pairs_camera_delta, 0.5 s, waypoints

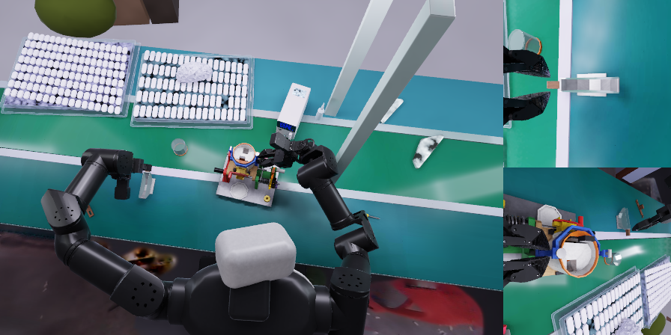R 29 -33 1306, -68 8 73, 23 -92 32, 10. L -454 1 1377, 3 7 100, -100 -9 4, 24. Camera 1389, 0 -34 -94

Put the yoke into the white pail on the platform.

R: position x=+0 y=+2 z=+5 rotation rx=+0.0 ry=+0.0 rz=-0.1 grip=-10 | L: position x=+0 y=+0 z=+0 rotation rx=+0.0 ry=+0.1 rz=+0.0 grip=+1
